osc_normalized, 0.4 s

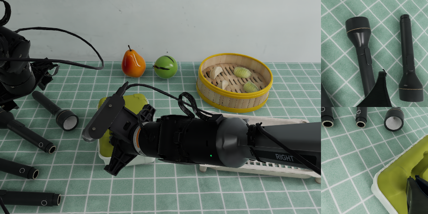R 387 108 100, 58 51 -64, 80 -49 34, 3. L 490 314 132, 50 24 -83, 70 -68 22, 61. Camera 12 30 522, 74 -3 -67, -2 -100 2

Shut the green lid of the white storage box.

[-0.235, -0.488, 0.218, -0.025, 0.058, -0.220, 0.04, -0.001, -0.002, 0.000, 0.000, 0.000, 0.000, -0.24]
